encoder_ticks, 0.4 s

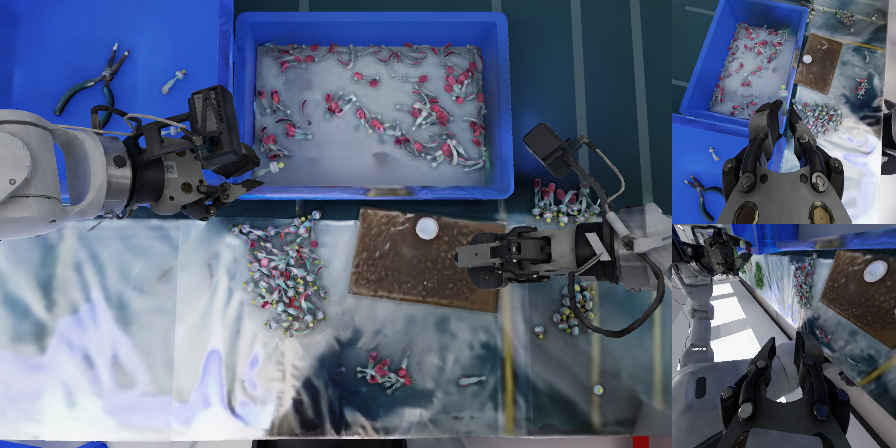R joints -57 -19 46 -111 42 8 55, 313 -136 189, 0 87 -50, -1 -50 -87, 25. L joints 23 -32 -8 -100 29 -33 -18, 405 98 161, 15 -77 -62, -97 -22 4, 8. Camera 236 2 898, 16 0 -99, 1 -100 0
1395,1835,2571,784,2520,2143,2675,25,2308,1682,1961,912,2375,1669,1840,8

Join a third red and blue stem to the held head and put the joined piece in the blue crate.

1394,1835,2572,784,2520,2143,2675,26,2253,1688,1956,976,2312,1651,1735,0
